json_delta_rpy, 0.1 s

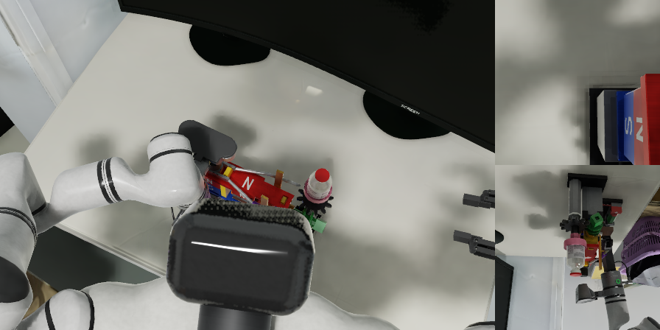R 214 -275 342, 25 91 -34, -97 25 -5, 46. L 273 100 43, 13 -5 -99, -34 -94 0, 22. Camera -44 -20 981, 42 5 -91, 13 -99 0

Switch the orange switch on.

{"right": {"grip": 0.75}, "left": {"grip": 0.39}}
